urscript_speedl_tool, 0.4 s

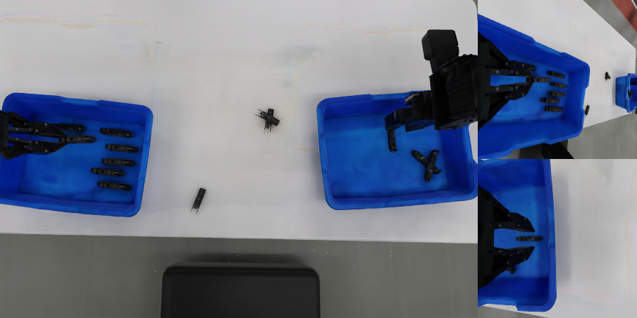R 353 803 191, 0 100 0, 100 0 3, 34. L -385 792 156, 60 80 5, 8 0 -100, 13. Camera 851, 0 99 14, 100 0 0

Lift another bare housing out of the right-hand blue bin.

speedl(in_tool([-0.003, -0.005, 0.056, 0.00, 0.00, 0.00]), a=5) # right
rq_move(171) # right
speedl(in_tool([-0.038, 0.004, 0.043, 0.00, 0.00, 0.00]), a=5) # left
rq_move(255) # left
